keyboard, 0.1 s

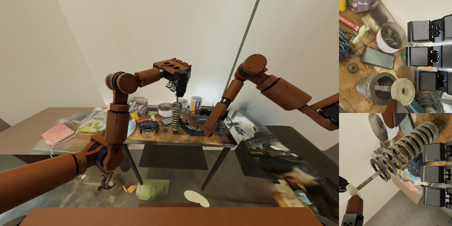R 139 342 451, -55 -1 83, 83 0 55, 59, tips -133 -50 134, -160 -116 132, -137 -145 130, -114 -171 117. L 50 227 500, -12 99 1, -14 -3 99, 28, tips -133 63 126, -133 104 120, -100 122 122, -75 146 111. Base. Head 0 36. Camera 547, 0 59 81, 100 0 0

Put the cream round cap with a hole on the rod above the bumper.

R> x1 L> f1 x1
